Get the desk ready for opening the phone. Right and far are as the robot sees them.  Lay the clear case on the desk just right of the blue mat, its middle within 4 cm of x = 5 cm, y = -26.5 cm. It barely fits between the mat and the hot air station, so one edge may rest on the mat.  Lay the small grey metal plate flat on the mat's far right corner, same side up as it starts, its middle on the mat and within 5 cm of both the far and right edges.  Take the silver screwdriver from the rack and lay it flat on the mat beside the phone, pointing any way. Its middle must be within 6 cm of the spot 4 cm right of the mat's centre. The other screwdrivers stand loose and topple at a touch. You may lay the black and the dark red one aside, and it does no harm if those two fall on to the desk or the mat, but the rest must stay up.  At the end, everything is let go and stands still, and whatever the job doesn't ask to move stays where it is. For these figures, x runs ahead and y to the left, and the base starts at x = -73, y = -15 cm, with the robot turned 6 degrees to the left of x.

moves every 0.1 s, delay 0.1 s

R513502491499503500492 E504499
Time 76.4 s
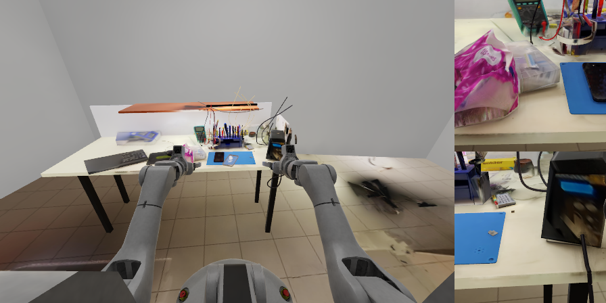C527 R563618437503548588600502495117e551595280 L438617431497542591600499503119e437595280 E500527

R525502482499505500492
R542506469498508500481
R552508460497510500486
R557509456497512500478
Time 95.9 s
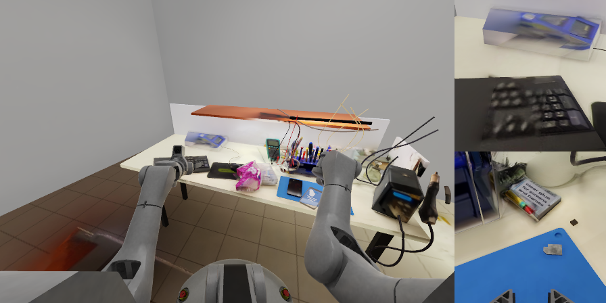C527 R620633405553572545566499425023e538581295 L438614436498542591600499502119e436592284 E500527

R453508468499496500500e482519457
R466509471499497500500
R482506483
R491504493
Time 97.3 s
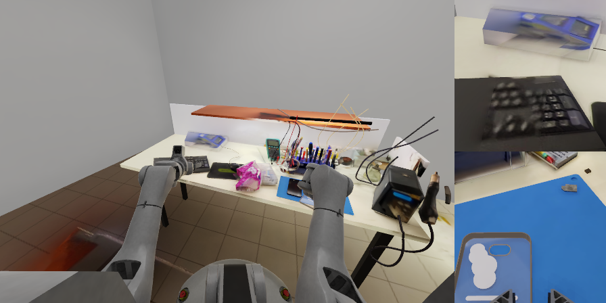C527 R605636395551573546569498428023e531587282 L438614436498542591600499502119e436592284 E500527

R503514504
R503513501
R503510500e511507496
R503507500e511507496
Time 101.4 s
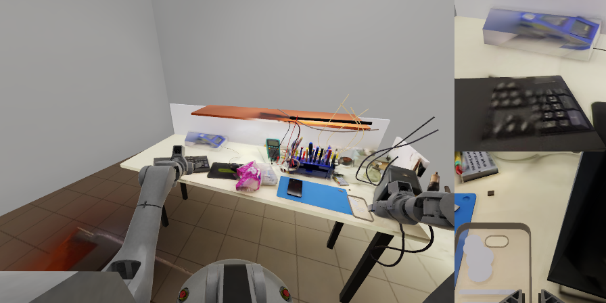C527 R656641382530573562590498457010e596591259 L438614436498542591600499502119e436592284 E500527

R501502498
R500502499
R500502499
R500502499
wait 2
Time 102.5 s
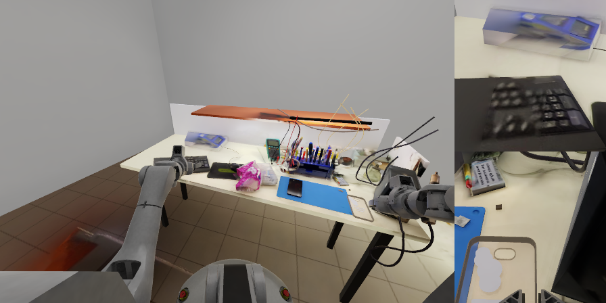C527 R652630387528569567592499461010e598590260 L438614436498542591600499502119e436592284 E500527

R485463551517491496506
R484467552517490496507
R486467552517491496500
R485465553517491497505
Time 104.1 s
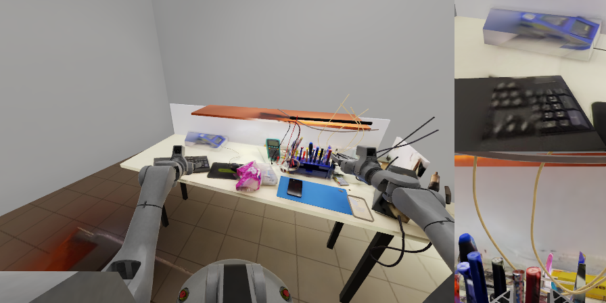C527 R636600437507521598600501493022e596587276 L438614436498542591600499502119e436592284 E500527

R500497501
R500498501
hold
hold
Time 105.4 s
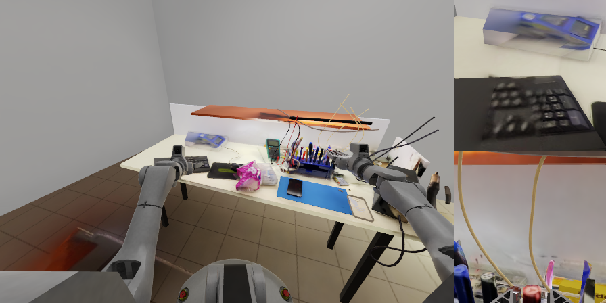C527 R637601448507520598600501493022e593582288 L438614436498542591600499502119e436592284 E500527

R499501503500500500485
R499501501500500500485
R499501500500500500493
R500501500499500500495
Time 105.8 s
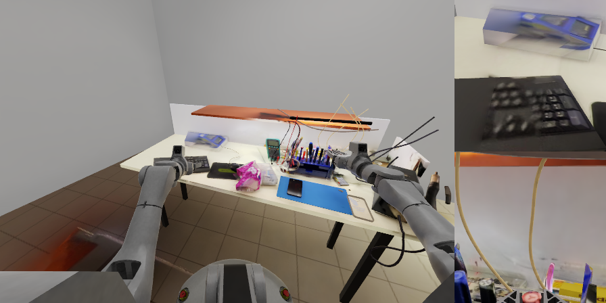C527 R636601449507520598600501493013e593582290 L438614436498542591600499502119e436592284 E500527

R500501500499500500495
R500501500500500500495
R501497500500500500504
R501493500
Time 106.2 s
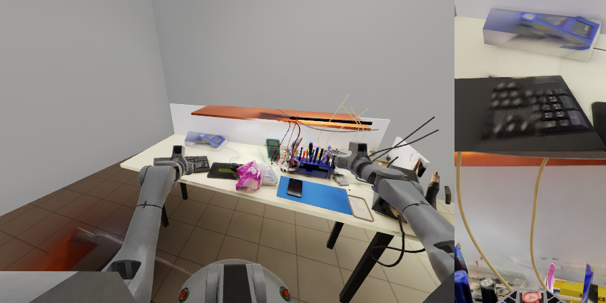C527 R636601449507520598600501493013e593582290 L438614436498542591600499502119e436592284 E500527

R501493500
R502497500
R503499499
R503499499
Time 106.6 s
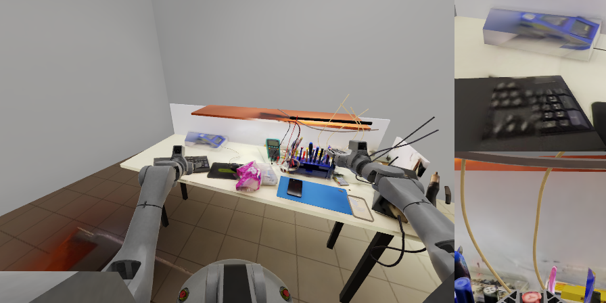C527 R636600449507520598600500493013e593581289 L438614436498542591600499502119e436592284 E500527

R503499499
R502499499
hold
hold
hold
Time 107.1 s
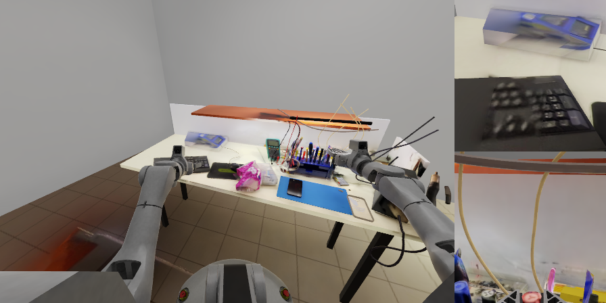C527 R636599449507520598600501493013e594582288 L438614436498542591600499502119e436592284 E500527

hold
R500501487
R500501474
R498510460495501500500
R497517454491502500500
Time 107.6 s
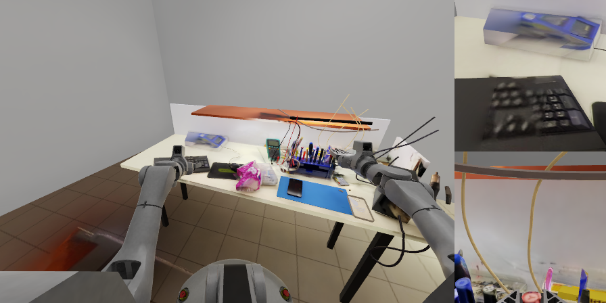C527 R637598441508521597600502491013e596584281 L438614436498542591600499502119e436592284 E500527

R496528449483504501500
R496537447477506502500
R495539446475506502500
R496537447475506502500
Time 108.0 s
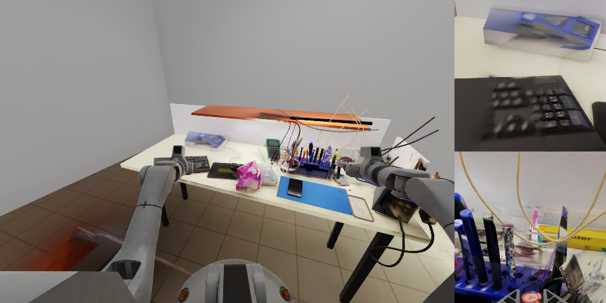C527 R637609420515547587599501483013e600586270 L438614436498542591600499502119e436592284 E500527

R496537456478504502500
R496535466480502502500
R498530483485501502500
R499528495489500501500
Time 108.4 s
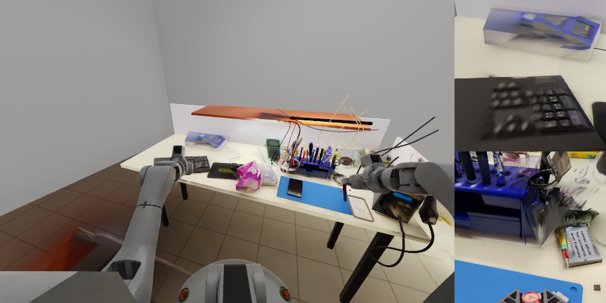C527 R636625405516570570598498479013e602585272 L438614436498542591600499502119e436592284 E500527

R501525509495500501500
R503527516
R503530514498500500490
R503531510e501497506
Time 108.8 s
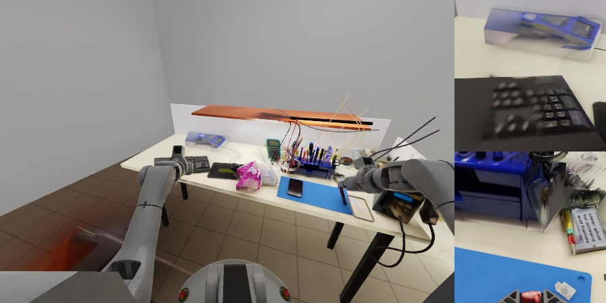C527 R644635411516571568598498479013e610585276 L446615434498542591600499503119e444594282 E500527

R502529505498500500504e501498503
R503525502
R501514502499500500514
R500507500499500500506
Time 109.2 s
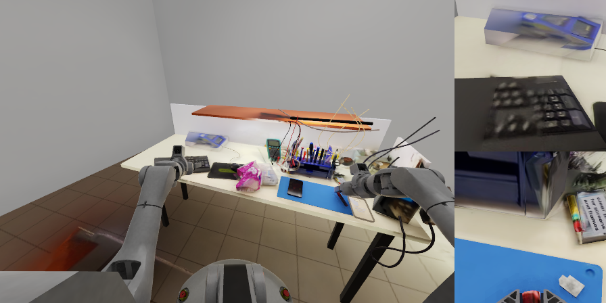C527 R645643411516573567598498479015e609584277 L446615434498542591600499503119e444594282 E500527

hold
hold
hold
hold
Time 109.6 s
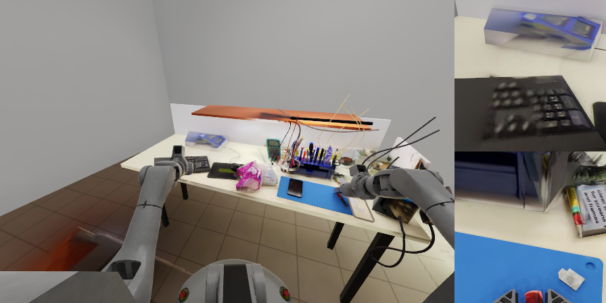C527 R645643412516573567598498479019e609584277 L446615434498542591600499503119e444594282 E500527

hold
hold
hold
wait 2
R499488499
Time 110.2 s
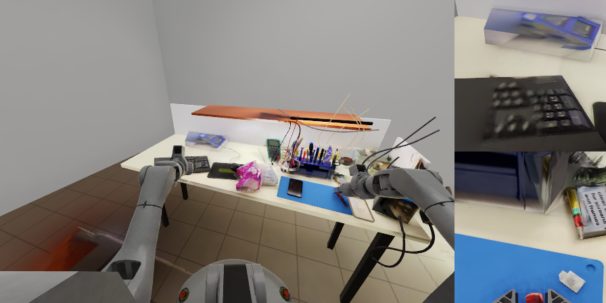C527 R645643412516573567598498479019e609584277 L446615434498542591600499503119e444594282 E500527

R499475498
R497459510507497500500
R495453520513493500500
R493454528518490500500
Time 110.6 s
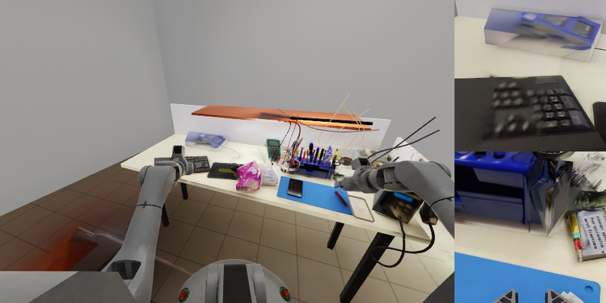C527 R643630415512567573599500484019e611583276 L446615434498542591600499503119e444594282 E500527

R495457532520489500500
R497459533521489499500
R496460532521489499500
R495460531521489500500
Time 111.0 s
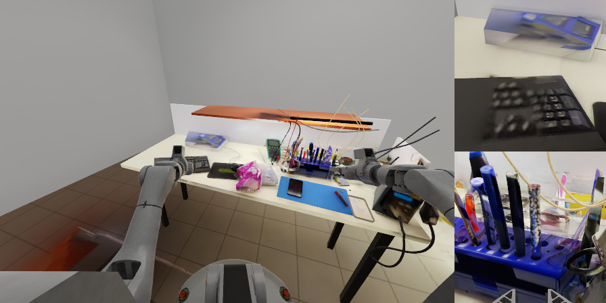C527 R640614429499544590600502500019e613582275 L446615434498542591600499503119e444594282 E500527

R496458533521490500500
R497464527517493500500
R498470521513495500500
R499482512507497500500
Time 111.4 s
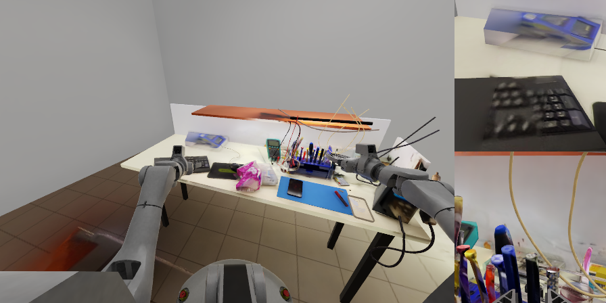C527 R638602439488523597599501513019e610581281 L446615434498542591600499503119e444594282 E500527

R500490506503499500500
R501496502
hold
hold
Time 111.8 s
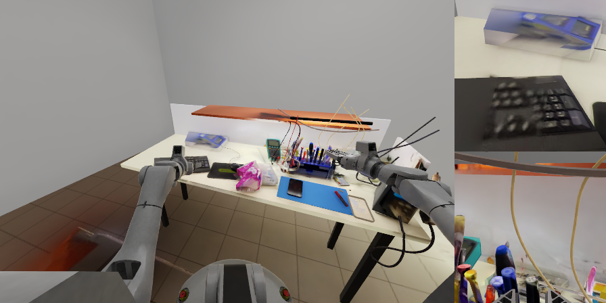C527 R638600441487521597599501513019e609581284 L446615434498542591600499503119e444594282 E500527

R499498500
hold
hold
hold
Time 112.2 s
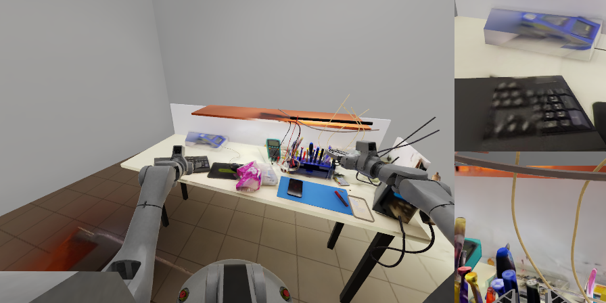C527 R638599441486520597599501514019e609580284 L446615434498542591600499503119e444594282 E500527

hold
R500498508
R499496516
R498495520
R497496520
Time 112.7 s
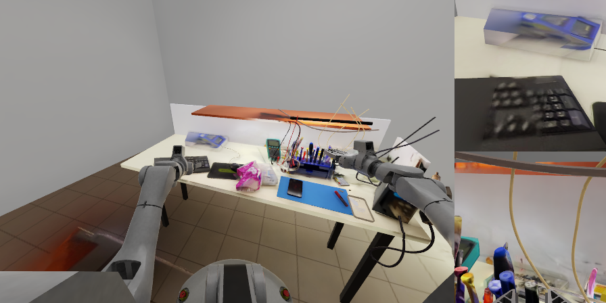C527 R629598448487521597599501513019e599576291 L438614436498542591600499502119e436592284 E500527

R497498518
R497497517
R498496512
R498496508
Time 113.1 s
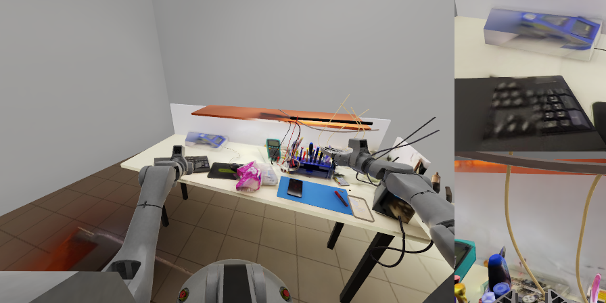C527 R628598453487521597599501513019e596573297 L438614436498542591600499502119e436592284 E500527

R499497504500500501488
R499498502500500501488
hold
hold
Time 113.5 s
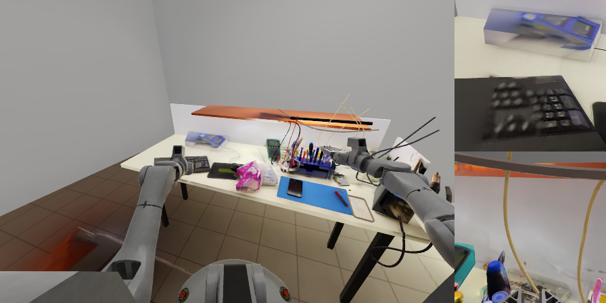C527 R628598453487520597599501513011e595572299 L438614436498542591600499502119e436592284 E500527

hold
R500499501500500500504
R500496501
R500494500
R500495500
R503499499
R503501499
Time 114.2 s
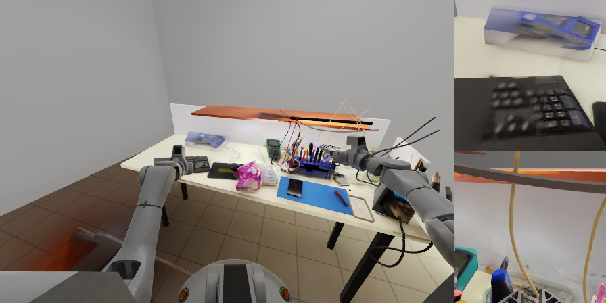C527 R627596454486520597599501514011e596572299 L438614436498542591600499502119e436592284 E500527

R503500499
R502500499
hold
hold
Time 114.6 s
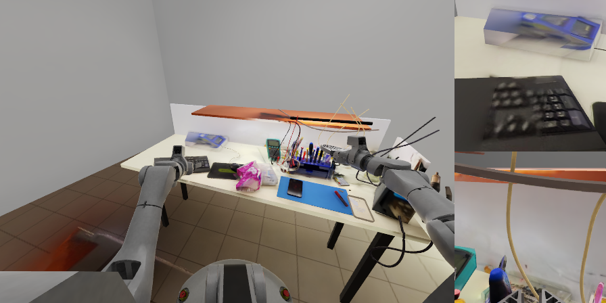C527 R628596454487521597599501513011e596573297 L438614436498542591600499502119e436592284 E500527

R503500487
R505500474
R505511462496502499500
R503519456492504499500
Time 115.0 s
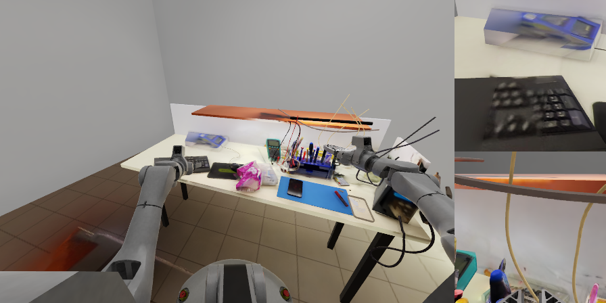C527 R639597442490521597599502510011e609580284 L446615434498542591600499503119e444594282 E500527

R497529454485509499500
R493537455479512499500
R489540455477513500500
R492536456478514500500
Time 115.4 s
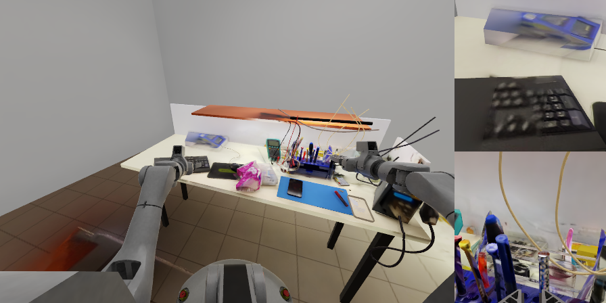C527 R631606426507546588600502491011e604582274 L438614436498542591600499502119e436592284 E500527

R491536459478512500500
R490536462479510500500
R492531473482506501500
R492530482485501503500
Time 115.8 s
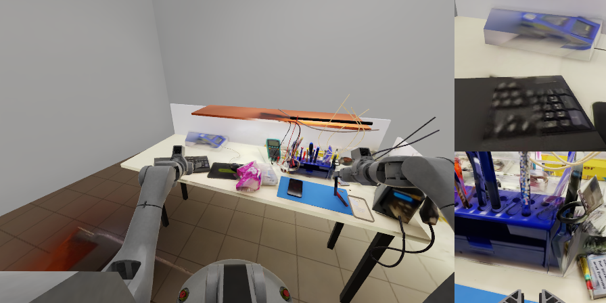C527 R628621411517569571598498479011e601583276 L438614436498542591600499502119e436592284 E500527

R496527500491500502500
R501524515497500501500
R502526519e503493509
R502528517e503494508
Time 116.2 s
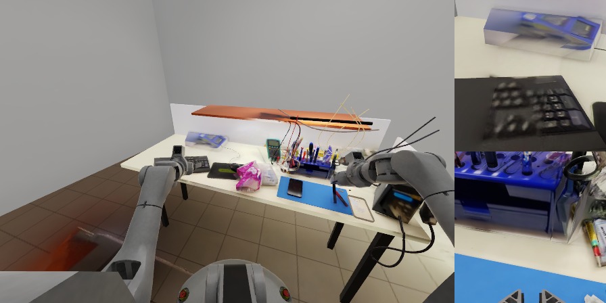C527 R629628416516572568598498479011e600582281 L438614436498542591600499502119e436592284 E500527

R501527512
R502524510
R503520508
R501519507
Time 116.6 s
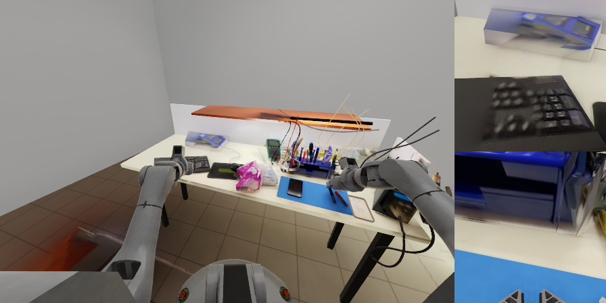C527 R629639419515573567598498479011e600581283 L438614436498542591600499502119e436592284 E500527

R500511505500500499514
R500503503500500500508
R500499503500500500505
R500499502
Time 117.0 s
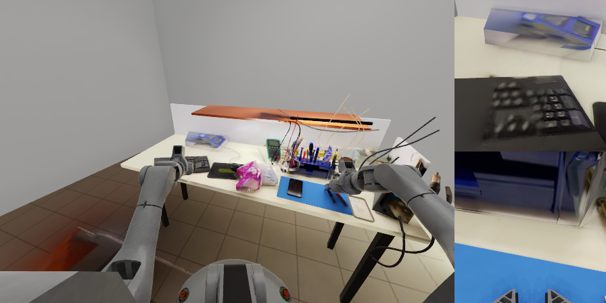C527 R629642420516573566598498479019e599581284 L438614436498542591600499502119e436592284 E500527

R499499502
hold
hold
hold
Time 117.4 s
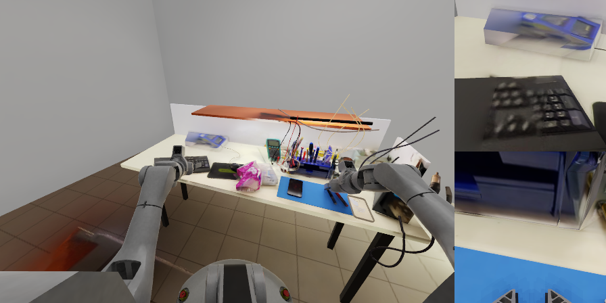C527 R629641421516573567598498479019e599581284 L438614436498542591600499502119e436592284 E500527

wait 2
R499485499
R499471498
R501456512510500498500
R503453524519500497500
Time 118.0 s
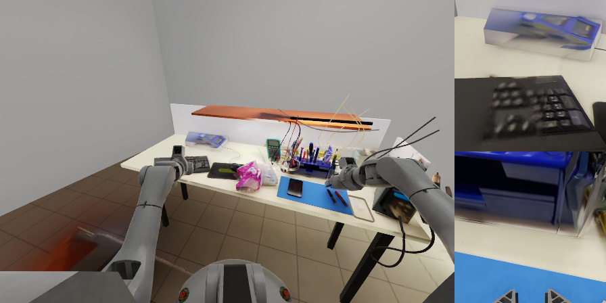C527 R629631422516570570598498479019e599581283 L438614436498542591600499502119e436592284 E500527

R505459529524500496500
R504463532525500496500
R503464532525500496505
R503467531524500496505
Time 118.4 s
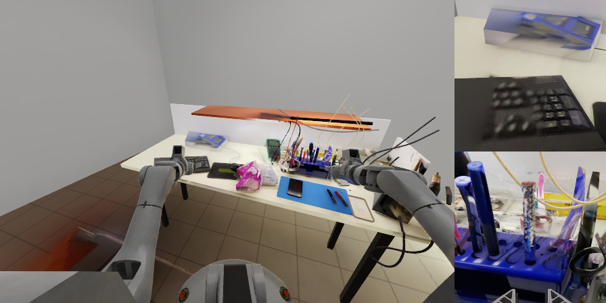C527 R631614436520541589598499479020e597585278 L438614436498542591600499502119e436592284 E500527

R503474524520500497505
R502478519515500499500
R502485511509500500500
R501493505504500500500
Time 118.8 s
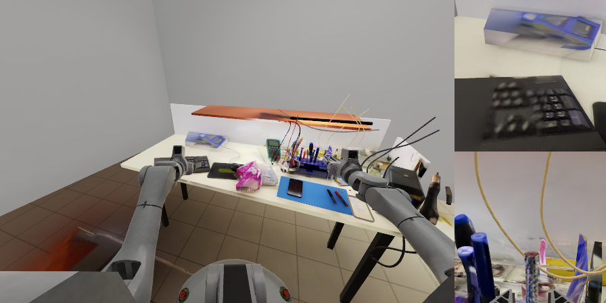C527 R632607443520521596598501479024e593588278 L438614436498542591600499502119e436592284 E500527

R500497501
R500498501
R500498500
R500497500
hold
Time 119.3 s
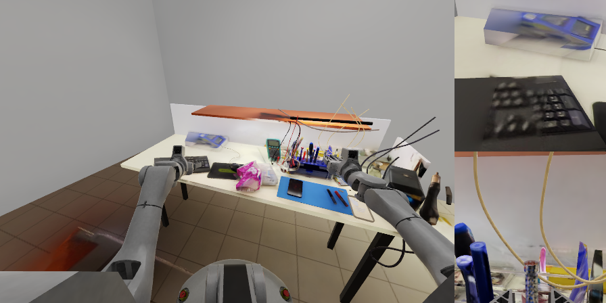C527 R632606444520520596598501479024e592588279 L438614436498542591600499502119e436592284 E500527

hold
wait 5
R502501507499501499500
R503501515
R503501519
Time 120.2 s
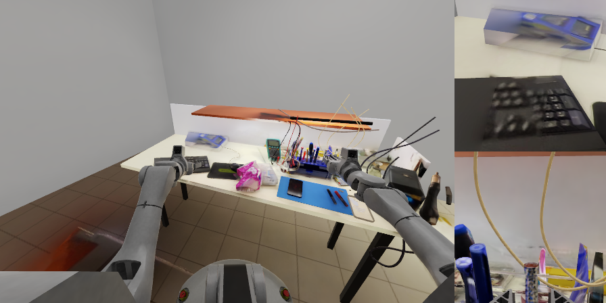C527 R632607446521521595598500478024e591587282 L438614436498542591600499502119e436592284 E500527

R502500519
R501500517
R500499516
R500498512
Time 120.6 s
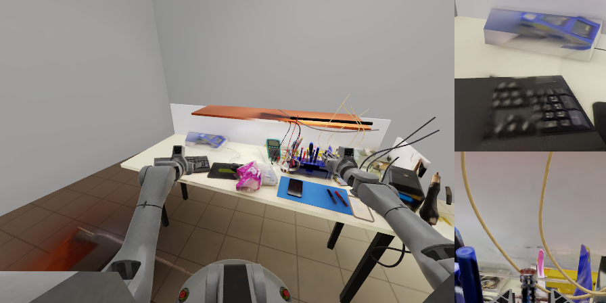C527 R634608452521521595598500478024e589584289 L438614436498542591600499502119e436592284 E500527

R499498508
R498499504500499499483
R497499503500499499483
R498499502500499500493
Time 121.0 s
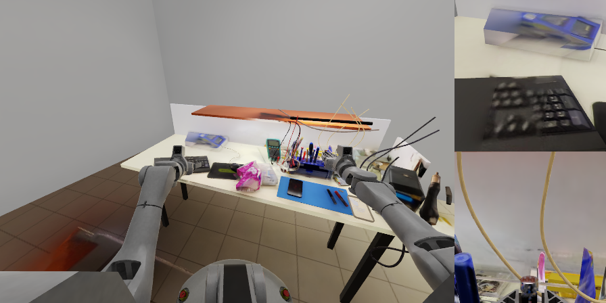C527 R634608453521521596598500479010e588583291 L438614436498542591600499502119e436592284 E500527

hold
hold
hold
R500487501
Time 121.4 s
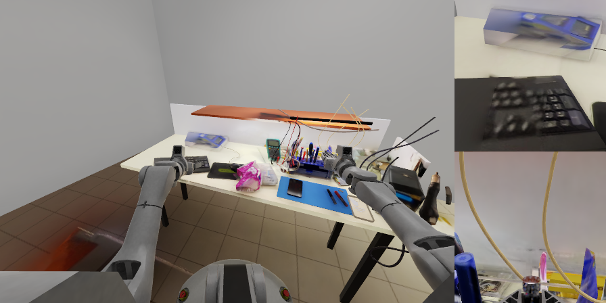C527 R633608454521521596598500479010e589583291 L438614436498542591600499502119e436592284 E500527

R500475502
R500466502
R501468500
R501470500
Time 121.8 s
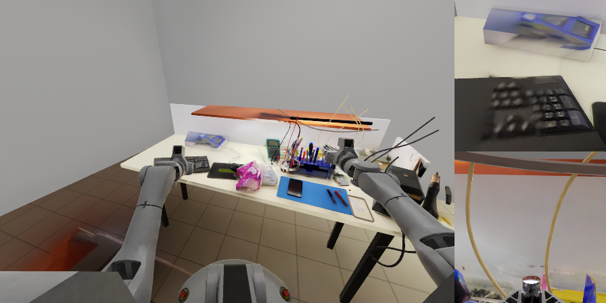C527 R633595455520520596598500479010e591582291 L438614436498542591600499502119e436592284 E500527

R501472500
R501483500500501500505
R501491500
hold
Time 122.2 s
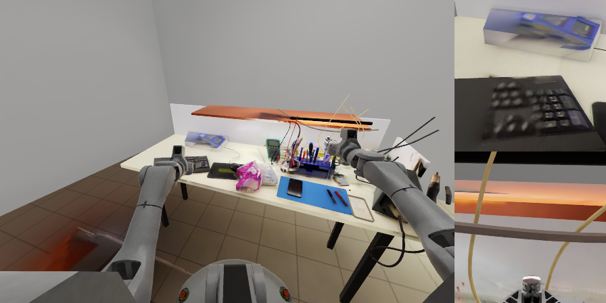C527 R633588455521520596598499479010e593581290 L438614436498542591600499502119e436592284 E500527

hold
hold
R498501485
R495501471
R488515459494499501500
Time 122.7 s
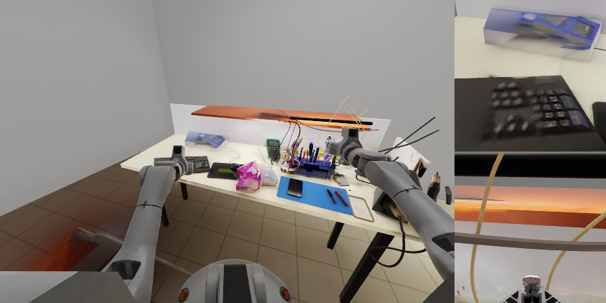C527 R633586450521519596598500478010e595582286 L438614436498542591600499503119e436592284 E500527

R482527453488499502500
R476537452481500503500
R471545453476500504500
R470545455474499504500
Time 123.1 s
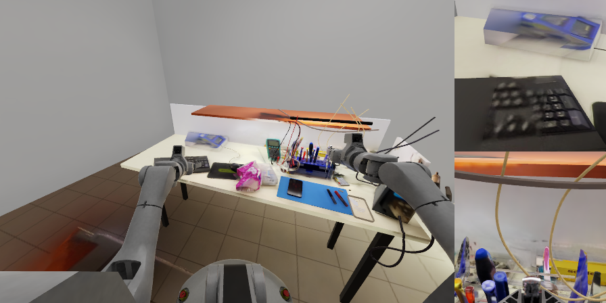C527 R624598432520541589598500478010e598585278 L438614436498542591600499502119e436592284 E500527

R472543456475499504500
R480537466479499504500
R487535474482500504500
R496532491487500503500
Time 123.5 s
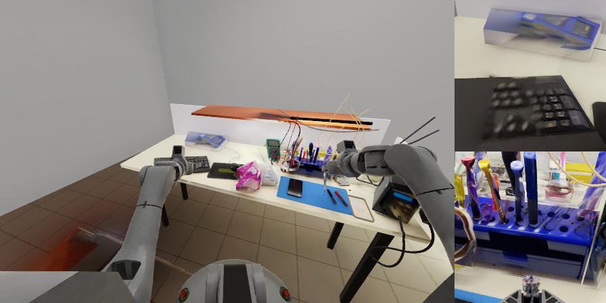C527 R617615417517568571598498479010e597583283 L438614436498542591600499502119e436592284 E500527

R498530506492500502500
R502527516497500501500e509490507
R506525521e510490504
R508527517
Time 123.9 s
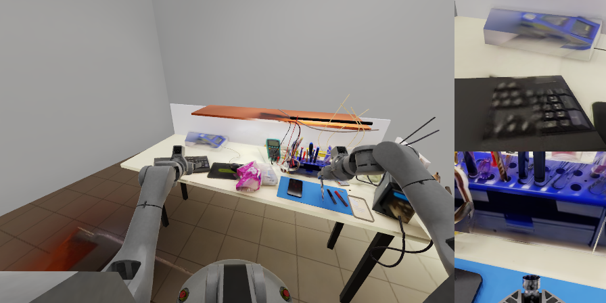C527 R616628423515573567598498480011e596580288 L438614436498542591600499502119e436592284 E500527

R507527515
R505525511
R503523509
R502521507
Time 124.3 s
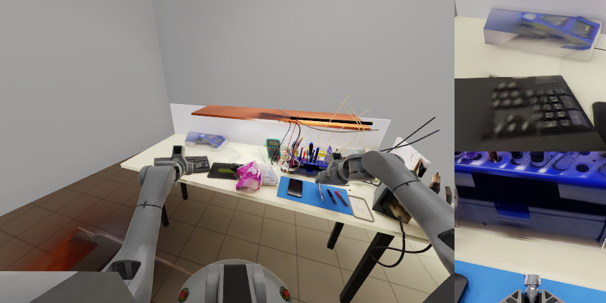C527 R618636426516573567598498479010e596580289 L438614436498542591600499502119e436592284 E500527

R501520506
R500511504500500500514
R500503503500500500508
R500500502
